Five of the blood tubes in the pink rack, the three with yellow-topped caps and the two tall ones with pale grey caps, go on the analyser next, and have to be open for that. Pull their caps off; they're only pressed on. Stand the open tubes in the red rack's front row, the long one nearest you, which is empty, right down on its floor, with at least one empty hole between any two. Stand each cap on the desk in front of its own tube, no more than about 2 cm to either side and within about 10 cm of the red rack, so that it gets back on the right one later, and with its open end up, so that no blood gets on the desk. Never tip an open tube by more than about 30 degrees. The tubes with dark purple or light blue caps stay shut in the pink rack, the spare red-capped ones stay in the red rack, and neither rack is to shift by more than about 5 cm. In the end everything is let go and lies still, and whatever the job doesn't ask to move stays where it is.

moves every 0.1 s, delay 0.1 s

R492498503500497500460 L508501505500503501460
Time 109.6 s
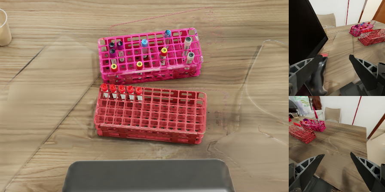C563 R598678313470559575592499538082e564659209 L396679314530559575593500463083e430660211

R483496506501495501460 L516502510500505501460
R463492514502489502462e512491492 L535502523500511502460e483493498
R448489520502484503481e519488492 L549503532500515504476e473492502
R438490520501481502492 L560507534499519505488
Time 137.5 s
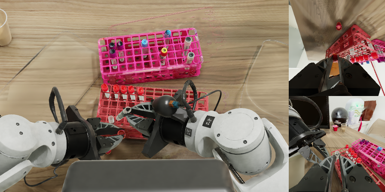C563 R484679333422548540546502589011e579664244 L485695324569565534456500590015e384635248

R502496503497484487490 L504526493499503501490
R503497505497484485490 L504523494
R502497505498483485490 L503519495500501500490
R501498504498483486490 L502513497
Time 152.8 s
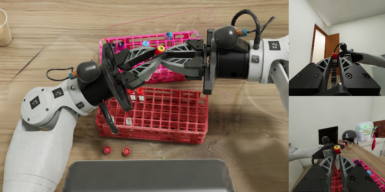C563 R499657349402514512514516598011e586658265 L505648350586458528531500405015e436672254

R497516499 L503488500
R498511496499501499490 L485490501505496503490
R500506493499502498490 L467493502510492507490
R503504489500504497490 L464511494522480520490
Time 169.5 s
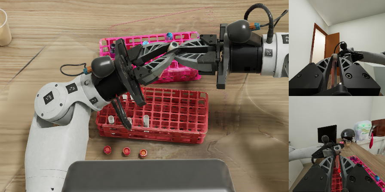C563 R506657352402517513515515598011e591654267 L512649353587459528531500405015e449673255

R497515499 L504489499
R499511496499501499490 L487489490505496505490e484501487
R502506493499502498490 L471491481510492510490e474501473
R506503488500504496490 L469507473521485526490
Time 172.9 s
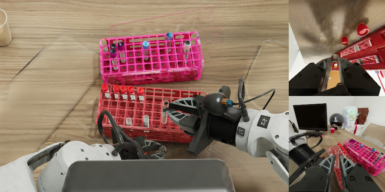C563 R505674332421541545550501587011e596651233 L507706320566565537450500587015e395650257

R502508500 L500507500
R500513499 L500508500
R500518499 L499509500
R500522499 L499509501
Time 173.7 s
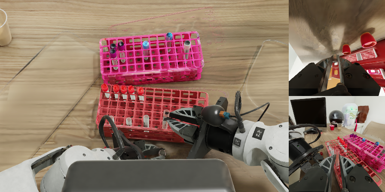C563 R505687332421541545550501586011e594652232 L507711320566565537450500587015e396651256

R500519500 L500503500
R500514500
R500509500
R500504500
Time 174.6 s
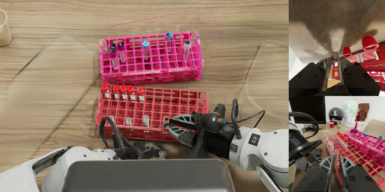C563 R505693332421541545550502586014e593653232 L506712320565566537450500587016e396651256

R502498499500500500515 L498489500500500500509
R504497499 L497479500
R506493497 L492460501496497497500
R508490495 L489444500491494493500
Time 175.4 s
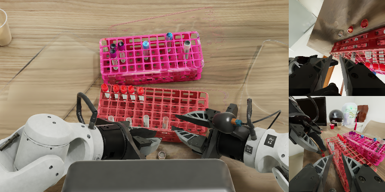C563 R512685328419541543548503588030e598647230 L503684322575559529438548562026e394650253

R522475507501492498500 L502480529462477481500e517516512
R520475510501491499500 L504484534460476482500
R520475516501491499500 L507489539458473481500
R519475519501491499500 L509493540457472480500
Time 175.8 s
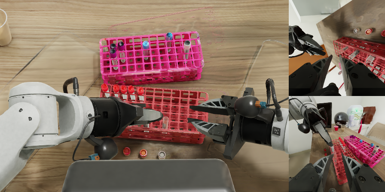C563 R519675331415541532536502593030e604642236 L504679334581552525446584502026e402656256

R519475520502491499500e507497530 L509498537459472481500
R518477518501491499500e505497530 L509501535459471482500
R516478517501492499500 L510502534459469481500
R515480516501494499500 L510501534460468480500
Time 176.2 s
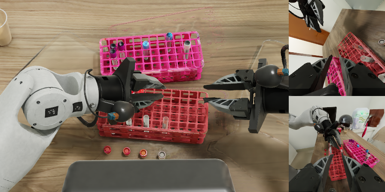C563 R526666338412542520523501597030e606640247 L507680349582546533485573434026e415664259

R513483514501496499500 L511502534460467478500
R511485512500497499500 L512504536460466476500
R508488509 L513503540469473479500
R507490507 L514503542477480483500
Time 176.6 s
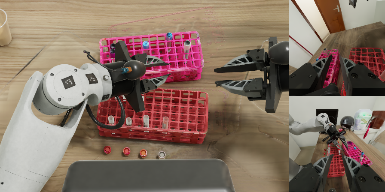C563 R530660342411543516518500598030e607639254 L510683363578542546539525411026e431670261

R505494504 L510500535489489491500e535501517
R504496503 L508497524498496496500e520499515
R502498501 L503496512
L500496505
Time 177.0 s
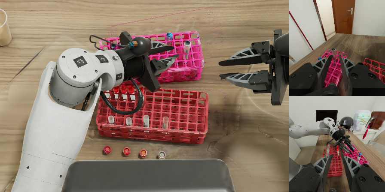C563 R531658344411543516518500598030e607638256 L513684374576541550550512414026e441671265

L500497502
L500497502
L500497502
L499498501
hold
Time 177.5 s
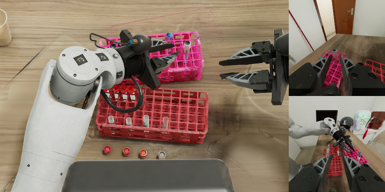C563 R531658343411543516518500598030e607638256 L513684374577540550550512414026e442671266

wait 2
L504502503
L509505507
L518509510498501500500
L523512513
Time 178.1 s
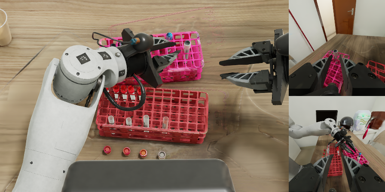C563 R531658344411543516518500598030e607638256 L516686376577541550550511414026e444670268

L519508511
L513505507
L506502503
L503502500
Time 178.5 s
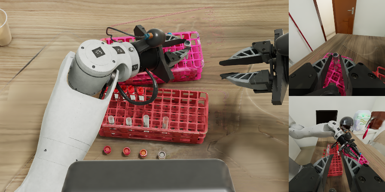C563 R531658344411543516518500598030e607638256 L521688380577541549550511414026e447669272

hold
L501501499
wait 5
L501500500499500501474
L501500499499500501474
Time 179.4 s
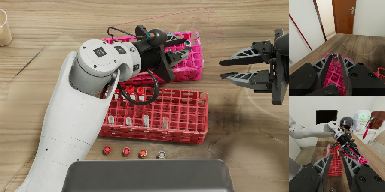C563 R531658344411543516518500598030e607638256 L521689380576542549550510414015e447669272

L501497501498500500486
L501498502496500501486
L501491505491500502486
L501486507488500503490
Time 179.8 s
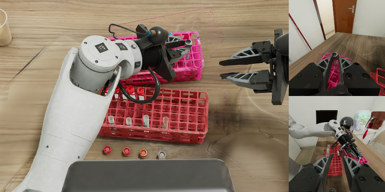C563 R531658344411543516518500598030e608637256 L522688380576547545550504413015e448668275

Re504493501 L502473507494500502490
Re504492501 L501467504
L501452501
L499440502
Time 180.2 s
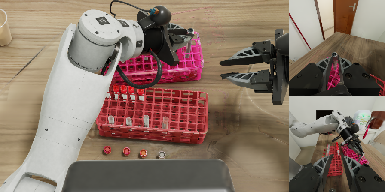C563 R531658343411543516518500598030e608636256 L522676381575551542549499413015e447665281

L493440490502503499490
L486449476502506499490
R494501502 L476478460502509499490
R488501504 L471497450502511498490e471513470
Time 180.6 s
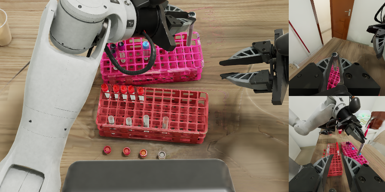C563 R531658344411543517518500598030e607637257 L519655371580547536541501409015e441664282

R474503508501499499500 L470513450500509499490e473514463
R463503512 L474512456500507499490
R457505511501499499500 L481510469499504500490
R458507511 L487508481
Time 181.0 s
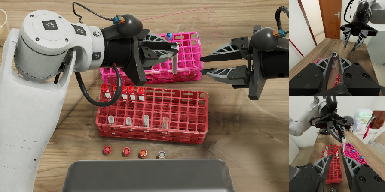C563 R518660348412545517519499598030e603642263 L510659354585546527530501405015e432667272

R464508507501498499500 L494503490
R471508505 L497502496e489498498
R483507504 Le489497501
R489505502500500499500 L498502500
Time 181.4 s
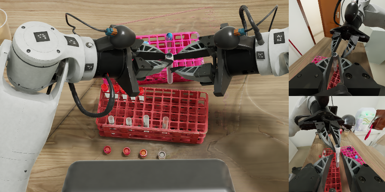C563 R506664350412545516517498599030e598646268 L508659351585546527530500405015e429668268

R496503502
R498500500
hold
hold
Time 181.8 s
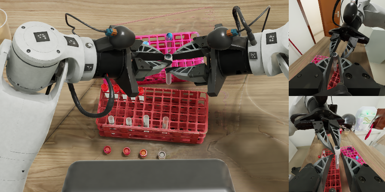C563 R505664351413546516517498598030e597647269 L508659351584546527531500405015e428668268

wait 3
R500499500500500500471
R501497500500500499471
R501498499500500499484
R500498500500500500489
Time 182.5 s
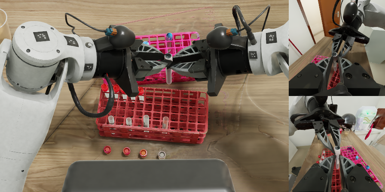C563 R506664351413547516517498598011e597647269 L508659351585546527530500405015e428667269

R500499500500500500489
R500499500500500500489
R500498500500500502490 L501499501500500500514
R501496500499500504490 L502497501500500499514
R502494501498500508490 L505493501503500488512
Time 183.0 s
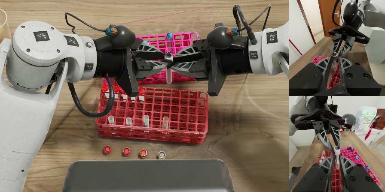C563 R506663350412545516517499599011e597647269 L508659351584546528531500405026e430668267

R504491503497500512490 L509490501506501478500
R506492503496501514490 L509493501507500469500
R507491503495501514490 L509491502508499463500
R506492502495500513490 L507494502506499461500
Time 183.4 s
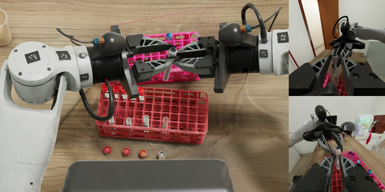C563 R507659351405529513516507598011e595650268 L512653352595504530530504405028e440672259

R506492503496501513490 L507494502507500461500
R505495502497501509490 L505496502505500471500
R504498501498501506490 L504498502503500481500
R502498501499500503490 L502496502502500491500e504499504
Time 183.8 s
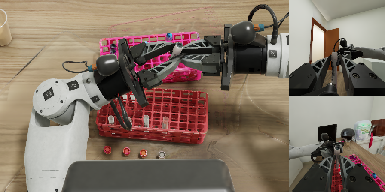C563 R508656352402516513515514598011e594652267 L514650353588462528530501405028e452673255

L501499502500500497500e497500502
hold
hold
hold
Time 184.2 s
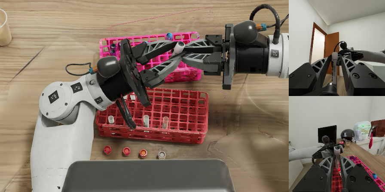C563 R509656352402516513515514598011e593652267 L514650353587460528530500405028e452672256

hold
L500498499500500500472
L501497499500500499472
L500498499500500500485
L500499500500500500486
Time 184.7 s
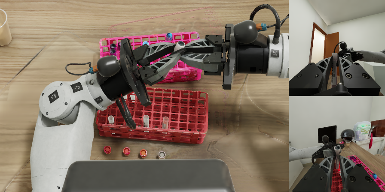C563 R509656352402516513515514598011e593652267 L514650353587460528530500405015e452673256

R499503500 L501498500500500500486
R499505499 L501497500e491501500
R498508499 L502494500e491501500
R497512498 L502492499
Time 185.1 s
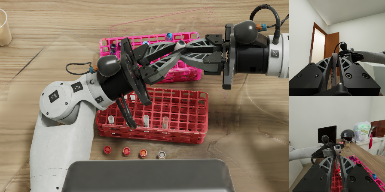C563 R508657352402515513515514598011e593653267 L514649353587460528531500405015e451673256

R496514498 L503489500
R497513499 L503489501
R501509496500502499490 L486489503504497504490
R505504494500503498490 L469489505508494509490
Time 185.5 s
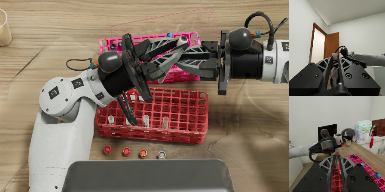C563 R507661351402516513515514598011e593653265 L514645353588461528531502405015e448673255

R510501490501505496490 L471509493521487524490
R513500487501506495490 L485527478533482537490
R513501484500506495490 L496532472536486541490
R513501485500506495490 L501529473535490541490
